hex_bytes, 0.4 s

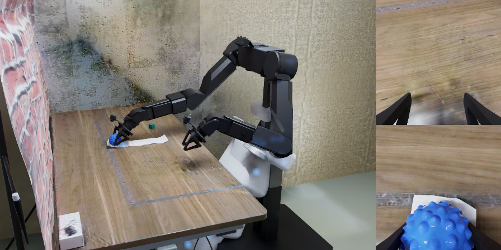R -375 762 1851, -65 71 -28, -40 0 92, 55. L -11 689 1615, -74 67 -8, -12 0 99, 59. Camera 791, 0 34 94, 100 0 0

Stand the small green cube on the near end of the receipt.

80B8037FE7F480B8121BE80080080080080080064C
